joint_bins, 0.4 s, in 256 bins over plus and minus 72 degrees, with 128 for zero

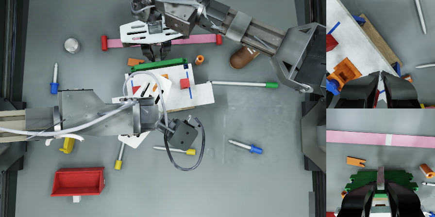R joints -29 45 -37 12 90 55, 203 14 71, -26 -3 -97, 11 -99 0, 13. L joints 5 16 3 9 65 30, 74 36 112, 15 -8 -99, -86 48 -17, 0. Camera 24 -4 714, 7 0 -100, 0 -100 -1

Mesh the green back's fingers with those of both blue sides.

127 131 124 133 133 128 0 128 128 128 128 128 128 0
